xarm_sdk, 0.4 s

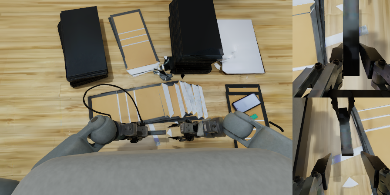R 157 -117 178, 1 69 -72, 100 -1 0, 45. L 160 -3 135, 1 -54 -84, -100 0 -1, 23. Camera 96 24 946, 30 -4 -95, -4 -100 3
right.set_servo_cartesian([157.3, -117.2, 177.8, 180.0, -43.8, 89.6])
right.set_gripper_position(380)
left.set_servo_cartesian([159.9, -2.7, 135.2, -179.2, -32.5, -90.3])
left.set_gripper_position(193)

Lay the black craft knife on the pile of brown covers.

right.set_servo_cartesian([157.9, -105.7, 177.9, 179.9, -44.0, 89.7])
right.set_gripper_position(378)
left.set_servo_cartesian([159.4, -13.4, 135.3, -179.4, -32.6, -90.4])
left.set_gripper_position(0)
